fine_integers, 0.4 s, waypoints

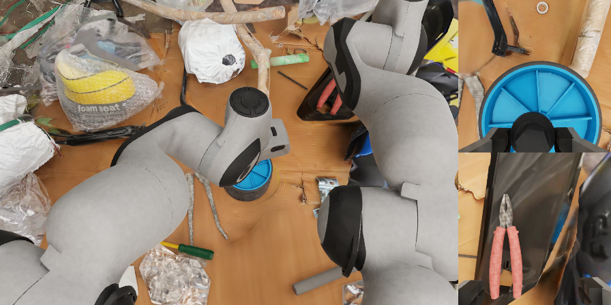R 755 -467 157, 4 -4 -100, -54 -84 1, 77. L 554 -148 113, 0 0 -100, 18 -98 0, 34. Camera 200 -88 973, 41 -3 -91, -7 -100 0
75531,-46731,15724,29900,-8761,734,7747,55385,-14787,11278,31250,2760,64,3435

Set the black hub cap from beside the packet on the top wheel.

75544,-46724,15726,29898,-8759,738,7797,55605,-15564,9250,31287,2663,9,3204
